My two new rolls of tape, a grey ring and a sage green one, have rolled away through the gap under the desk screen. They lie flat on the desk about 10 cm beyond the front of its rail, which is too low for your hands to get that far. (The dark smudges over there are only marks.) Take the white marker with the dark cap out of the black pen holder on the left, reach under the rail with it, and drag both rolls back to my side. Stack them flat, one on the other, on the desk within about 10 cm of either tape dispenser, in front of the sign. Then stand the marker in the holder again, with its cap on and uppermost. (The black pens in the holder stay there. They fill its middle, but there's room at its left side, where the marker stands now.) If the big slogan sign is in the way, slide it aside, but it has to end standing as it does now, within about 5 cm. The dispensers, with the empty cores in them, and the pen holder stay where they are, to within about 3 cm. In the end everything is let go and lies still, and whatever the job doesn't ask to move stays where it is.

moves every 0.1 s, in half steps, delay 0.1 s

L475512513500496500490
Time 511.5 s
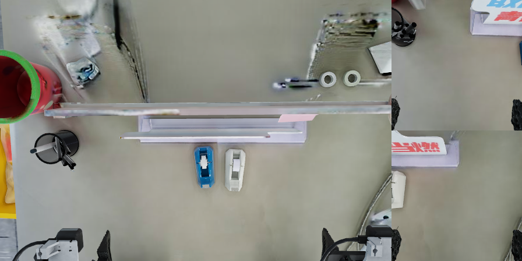C597 R573663182499589545600502499094 L435661179499588547600501500094

L452522527500492500490
L431534542500490500495
L426536552501492502490
L429534555504496502490
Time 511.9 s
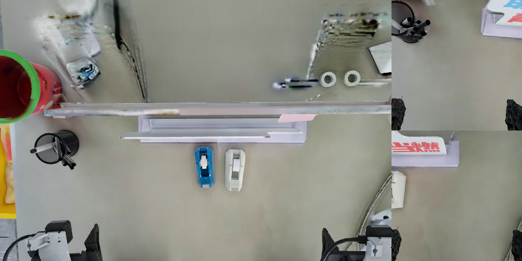C597 R573663182499589545600502499094 L427665182496589545600501507082

L430528557507496502495
L454516542507500502500
L452518543507500502490
L447520545507498502490
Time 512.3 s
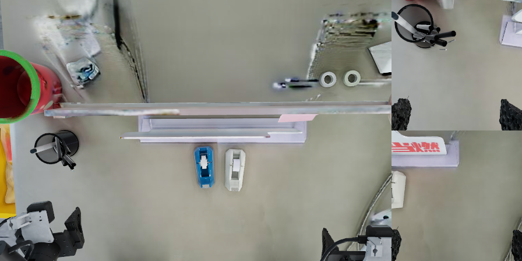C597 R573663182499589545600502499094 L417671188493590544599502512072

L430528551506494500494
L448522541
L447518542507498502490
L444512545508498504490
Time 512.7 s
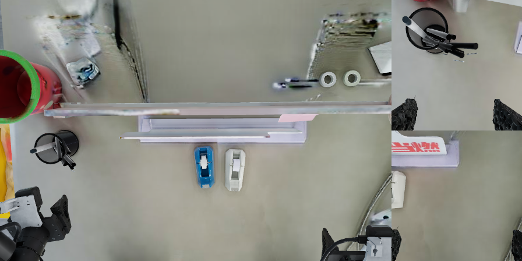C597 R573663182499589545600502499094 L409676193491590542599502517062

L428518551508494504495
L444510545507496502500
L442504546511496504490
L436500549512496505490
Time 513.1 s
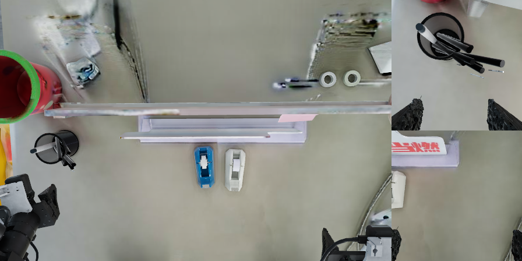C597 R573663182499589545600502499094 L400682198490591541598501521053

L423506555511494507495
L421522561508494504494
L434528561508496504494
L443526556508496504500
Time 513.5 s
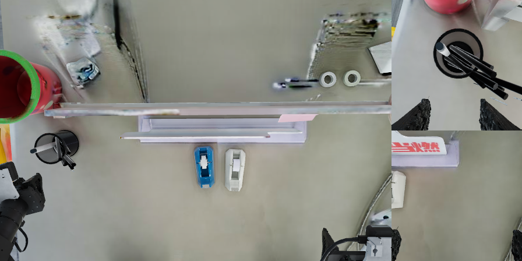C597 R573663182499589545600502499094 L391687204487590541597502525041

L460510542510498505500
L465504540510498505500
L471502537510498505500
L474506538507498505500
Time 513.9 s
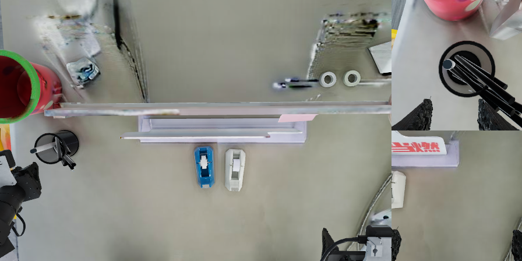C597 R573663182499589545600502499094 L386692209487590542597502526040

L479510534505498503500
L480508530505498503500
L482504528507498505500
L482502528507498505500
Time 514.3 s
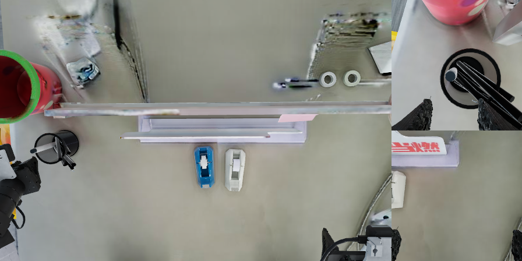C597 R573663182499589545600502499094 L385695212487590542596502526040

L484504527505498503500
L484510527
L485506523
L486498520505498503500
